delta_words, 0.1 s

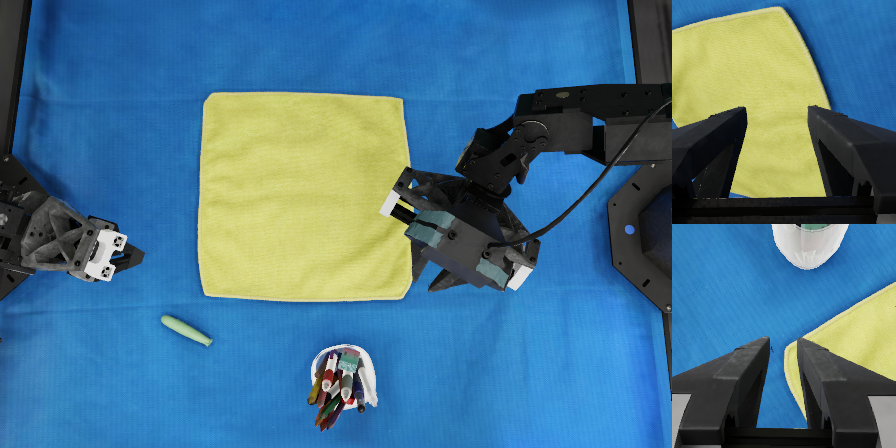R 107 627 84, -32 79 -51, -86 -3 50, 14. L -226 644 111, 48 87 -9, -81 48 32, 32. Camera 791, 1 98 22, 100 -2 0

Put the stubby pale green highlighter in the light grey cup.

R right 65 up 2 away 37 tipaway 15 cw 7 tipright 3 close 1 L right 6 down 30 near 24 tipaway 13 cw 27 tipright 2 open 1
